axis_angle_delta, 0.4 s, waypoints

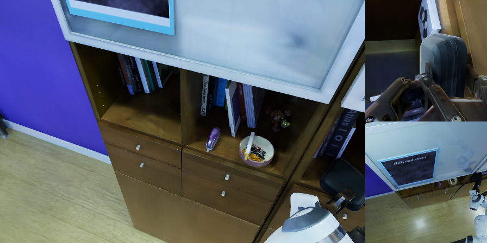R 728 -336 33, 79 -57 -24, -19 16 -97, 46. Camera 238 -19 756, 63 23 -74, 33 -94 0

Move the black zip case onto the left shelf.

position: -0.1 0.0 2.1; rotation: -0.85 -0.53 0.00 2.0; gripper: 0.6
